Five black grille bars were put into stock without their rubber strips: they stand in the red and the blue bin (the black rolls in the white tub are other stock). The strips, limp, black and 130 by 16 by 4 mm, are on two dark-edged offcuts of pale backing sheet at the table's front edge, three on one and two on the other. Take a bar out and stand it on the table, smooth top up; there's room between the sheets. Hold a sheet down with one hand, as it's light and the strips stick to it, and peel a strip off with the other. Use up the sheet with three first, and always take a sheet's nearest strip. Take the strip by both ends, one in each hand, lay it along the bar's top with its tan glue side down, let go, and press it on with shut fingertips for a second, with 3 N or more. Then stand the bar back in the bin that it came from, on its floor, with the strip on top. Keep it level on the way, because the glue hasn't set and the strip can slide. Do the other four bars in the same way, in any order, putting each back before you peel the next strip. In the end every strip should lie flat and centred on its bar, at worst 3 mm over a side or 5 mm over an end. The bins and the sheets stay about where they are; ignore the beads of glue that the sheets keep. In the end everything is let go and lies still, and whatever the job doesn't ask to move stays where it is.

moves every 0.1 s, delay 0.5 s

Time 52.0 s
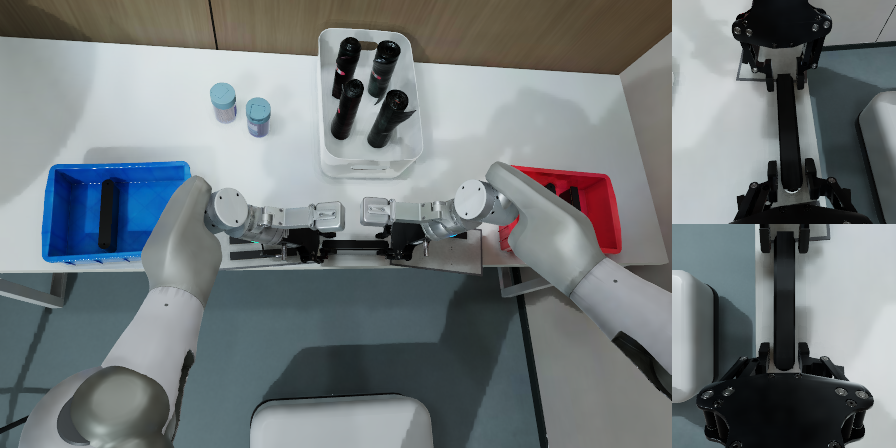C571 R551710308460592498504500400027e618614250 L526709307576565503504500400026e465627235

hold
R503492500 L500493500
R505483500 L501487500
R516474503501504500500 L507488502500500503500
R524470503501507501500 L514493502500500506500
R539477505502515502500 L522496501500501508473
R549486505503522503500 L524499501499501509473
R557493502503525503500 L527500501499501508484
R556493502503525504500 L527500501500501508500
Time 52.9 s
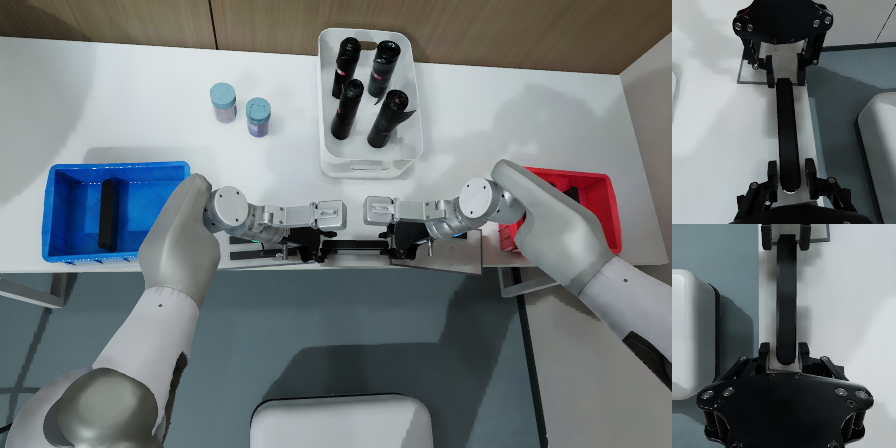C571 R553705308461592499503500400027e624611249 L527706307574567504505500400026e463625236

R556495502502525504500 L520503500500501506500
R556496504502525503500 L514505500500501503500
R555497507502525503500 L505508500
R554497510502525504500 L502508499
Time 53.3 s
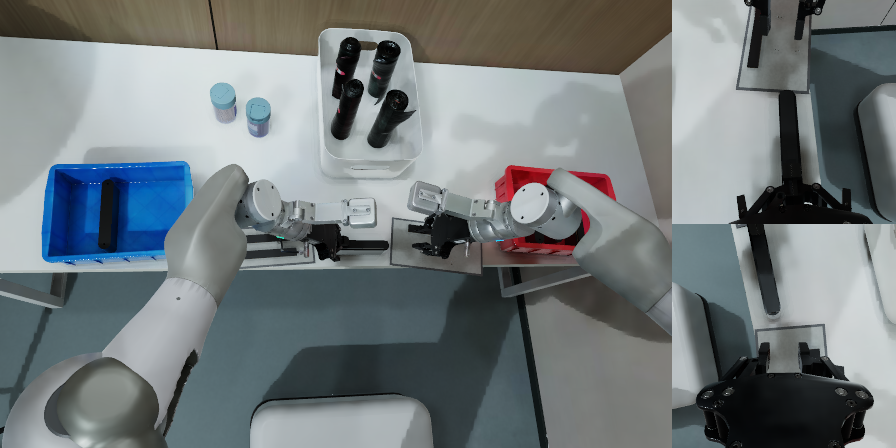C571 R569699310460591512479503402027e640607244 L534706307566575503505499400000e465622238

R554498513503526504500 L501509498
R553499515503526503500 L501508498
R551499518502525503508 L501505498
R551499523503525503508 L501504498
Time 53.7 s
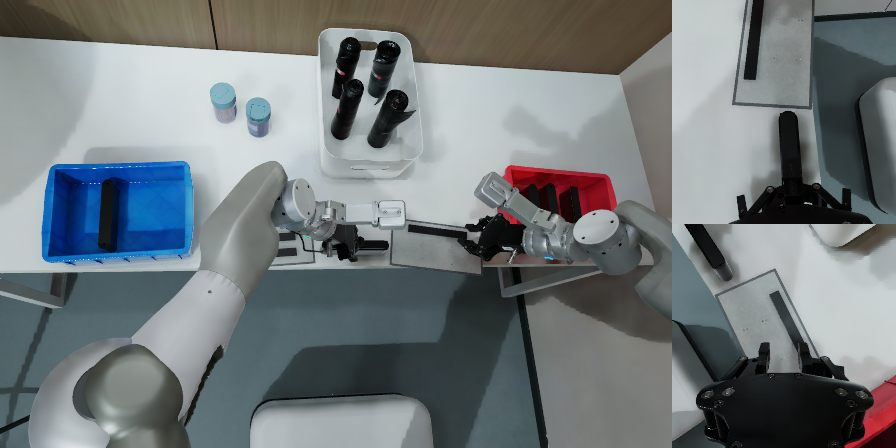C571 R592697312463588530445505417027e658608231 L541707307561580503505500400000e469621240

R552499526503526503506 L501503498
R551500526503526503500 L501503498
R549500527503525503500 L501504498
R546501526503524503500 L501504498
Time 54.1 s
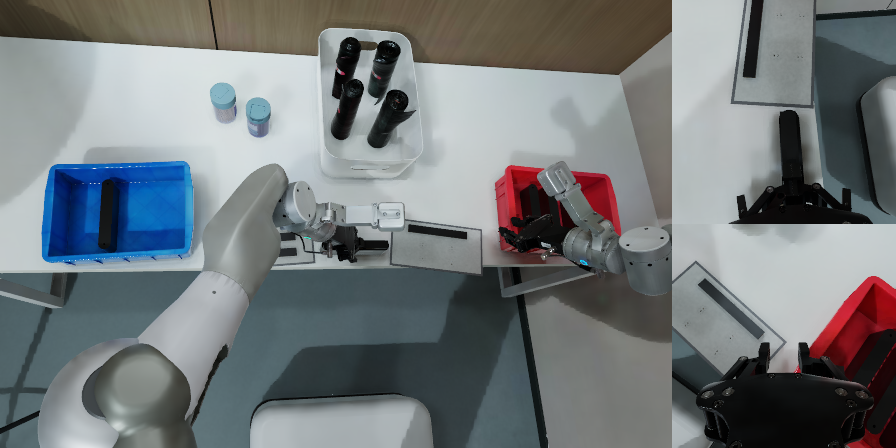C571 R617696318475584547415504447029e666610221 L541709308561580503505500400000e471622240

R533500519502517502500 L500503497
R522500512501511501500 L500503497
R510500506501505501500 L500504497
R502500502 L500504497
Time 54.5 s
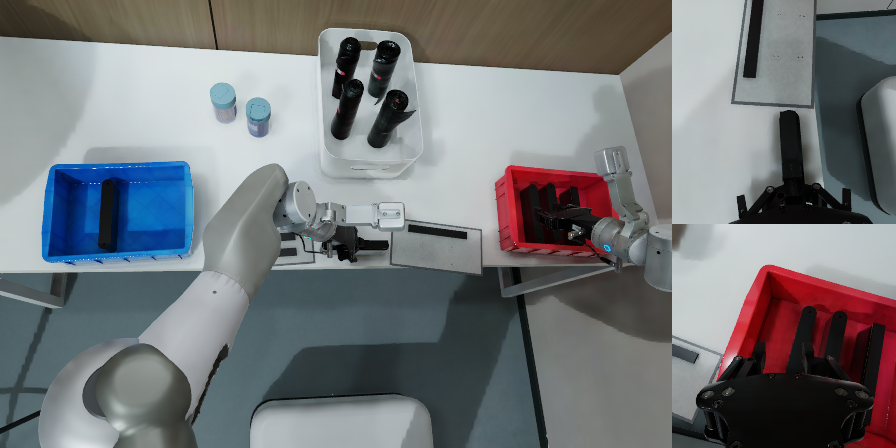C571 R638695329491581558402502482035e667612220 L541709308561580503505500400000e471622240

L500503497
L500503497
L500503497
L500503497
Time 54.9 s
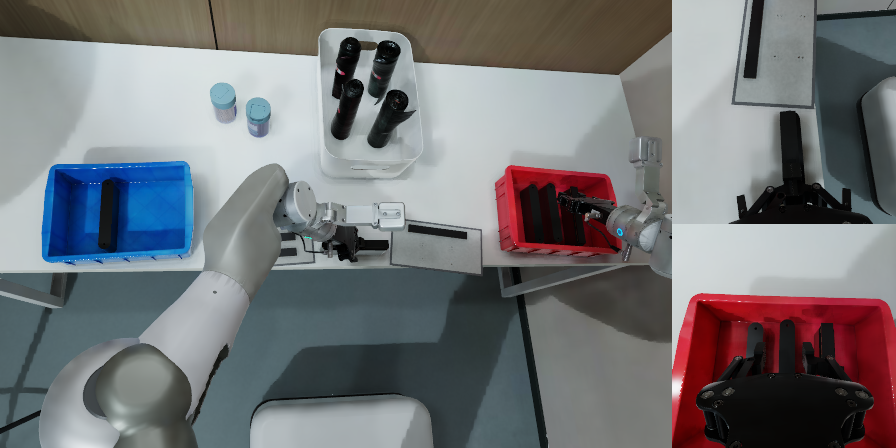C571 R648695334500580560400500499035e665614221 L541709308561580503505500400000e471622240

L500503497
L500503497
L500503497
L500503497
R501509496 L500498499
R501517492 L499493501
R501526487 L494492501
R501529486 L490491501
R500527486 L487493499501500500540
R500522488 L486494499501500500540
R500517490 L490503499500500500534
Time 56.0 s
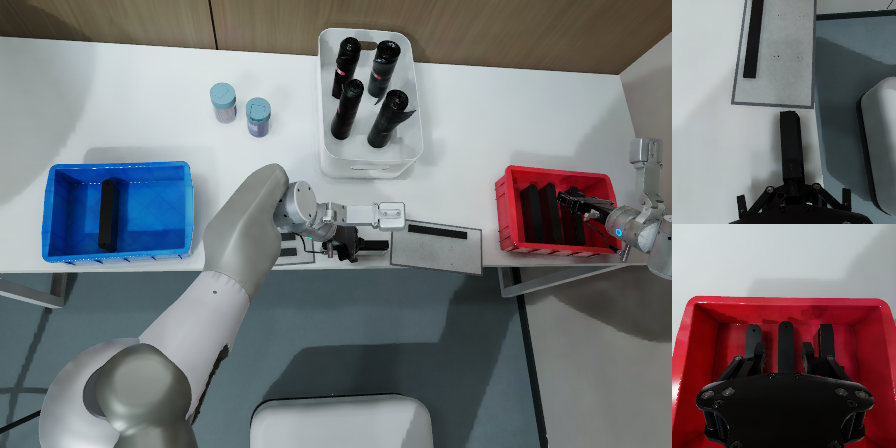C571 R648697334500579561400499500035e665615221 L541709307560580502505500400000e470622240

R500516490 L495511499500501500514
R500510494 L499516499
R500504497 L501515500
R500500500499500500475 L501508500500500499468
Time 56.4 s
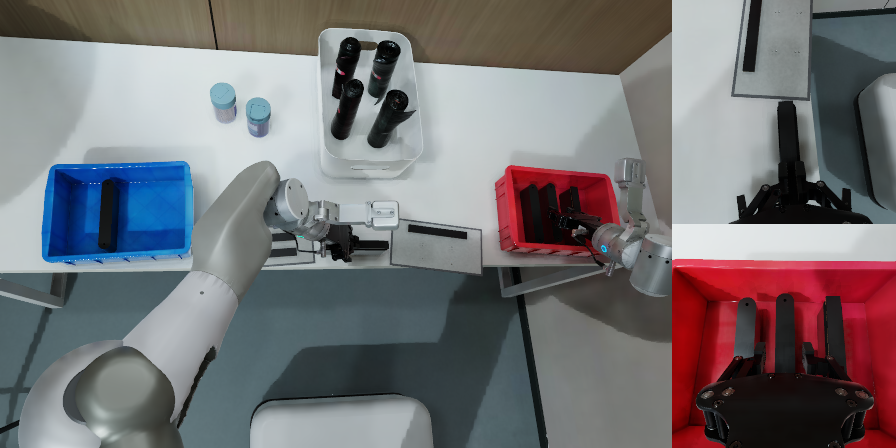C571 R648708329500579561400500500035e665618220 L536707307560580503505500400027e468621239

R500500500499500500475 L501503499500500499468
R500500500500500500483 L501500500500500500478
R499499501500500500490 L501499501500500500489
R499500500500500500490 L501499501500500500489
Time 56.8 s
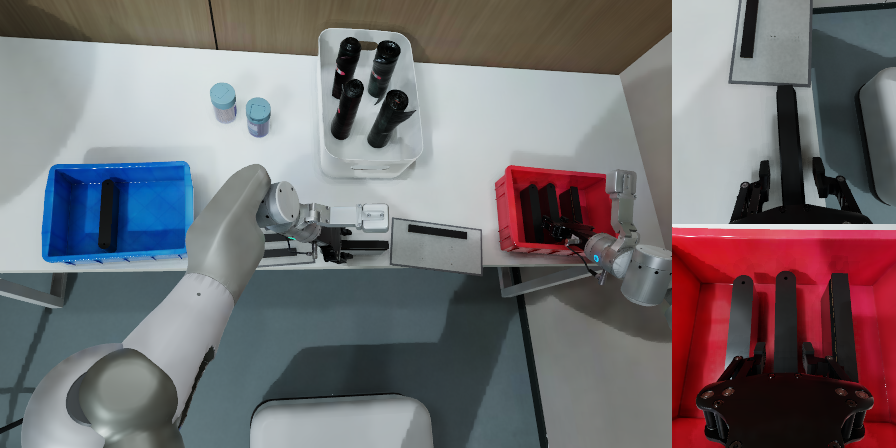C571 R648712327500580561400500500035e665619219 L534712307560580502504500400041e468622239

R500500500500500500490 L501499501500500500489
hold
hold
hold
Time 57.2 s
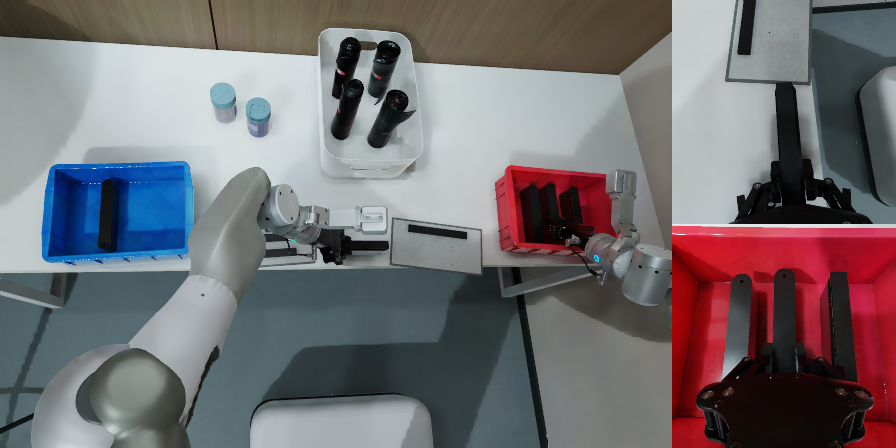C571 R648712326500580560400500500021e665619219 L534712307560580502504500400021e469623239

hold
R500491500 L499492500
R500483500 L498485500
R501467501 L493476500501499499490
R501457501 L489471500
R494456501501497500490 L475474501500492500490
R486461498501493500490 L465478501500485500490
R470475492501486500490 L453484499500480500490
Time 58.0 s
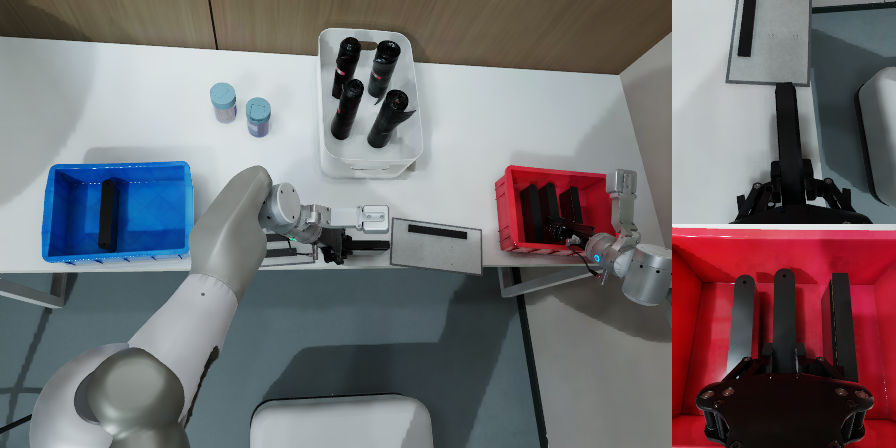C571 R648709326500580560400500500021e667617218 L534710307560580502504499400021e467622239

R459486488501481500490 L449486499500477500490
R450497484499478500490 L447489497500476500490
R449499483500477500490 L448490496500476500490
R446501484500477500490 L448491496500476500490
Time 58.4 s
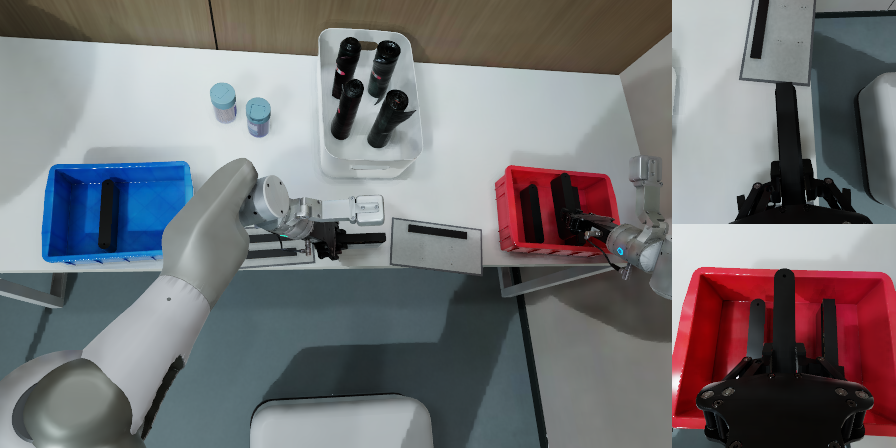C571 R646696326498580560400500497021e670613215 L528701307560580507512500401021e458617235

R445502484500477500490 L448491496500476499490
R445504487500476500490 L448493497500476499490
R445505488500476500490 L448494498499476500490
R446507491500476500490 L449496499499476500490
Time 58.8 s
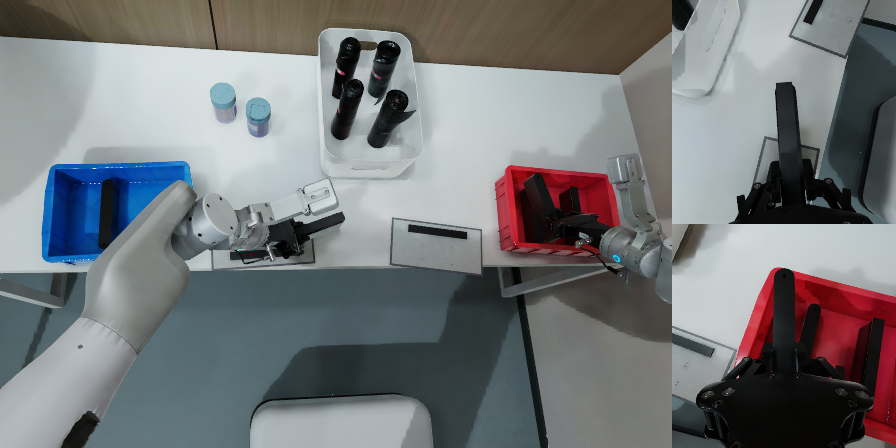C571 R629690321482580557405500469021e671610215 L508695308554580527544500410021e441613223

R446508493500476500490 L449496501500476500490
R447510495500477500490 L450499501500476500490
R447511496500477500490 L450500502500476500490
R447513497500476500490 L451502502499476500490
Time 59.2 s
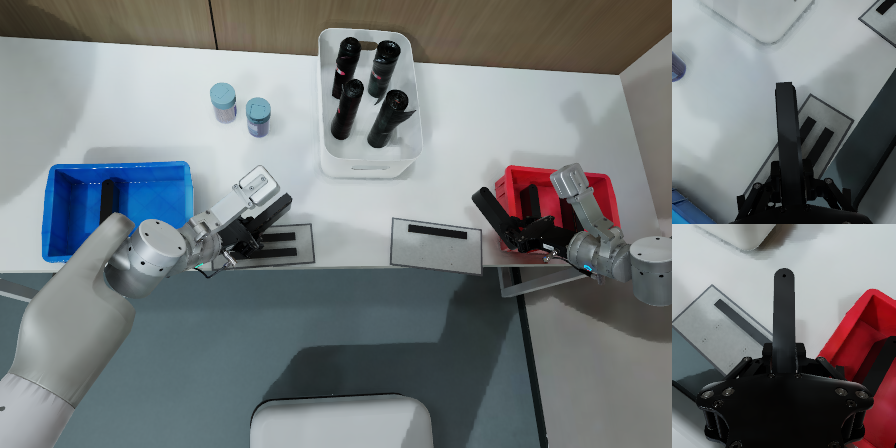C571 R606692315463580548421500439021e668611219 L487691308542579544573500431021e432611210

R447513499500476499490 L450503504499475501490
R448514499500477499490 L451503505500475501490
R447514499500477500490 L452502504500476500490
R450514499500478500490 L464502503500483500490
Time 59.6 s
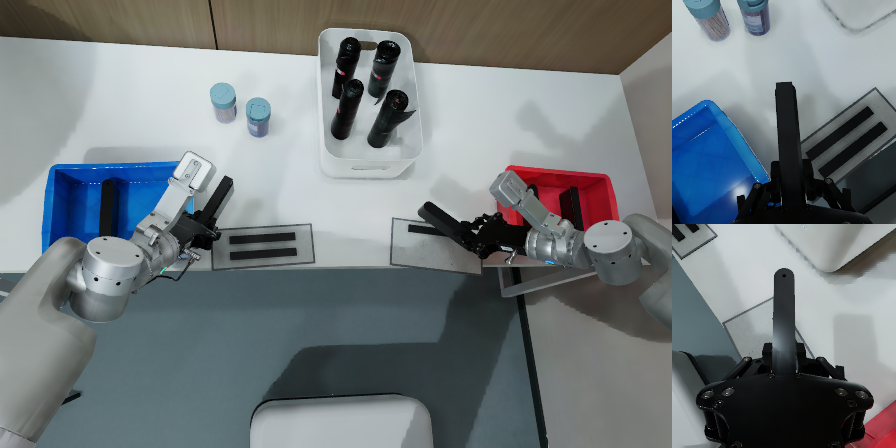C571 R580696312447580530451500413021e656613231 L464690310521579557594500465021e427610202

R453514499500479499490 L477501503500489500490
R467512500500485499490 L491501501500494499490
R479508500500491499490 L497501501
R494506501500497499490
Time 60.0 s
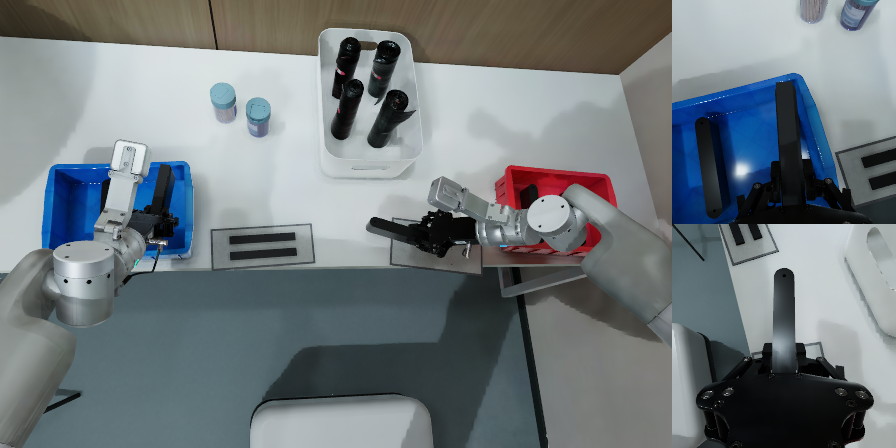C571 R561701311440579512480500402021e640615242 L446690313502580560600500497021e427610200

R498503500
R501502500
R501502500
R501502499
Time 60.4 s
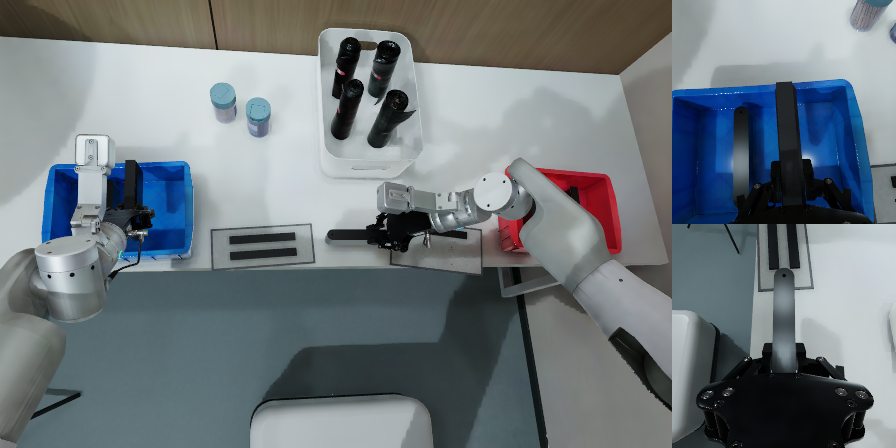C571 R544705311440580495508500400021e618619248 L438690314494580560599500511021e427611200

R501502499
hold
hold
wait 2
R501507500 L500507499
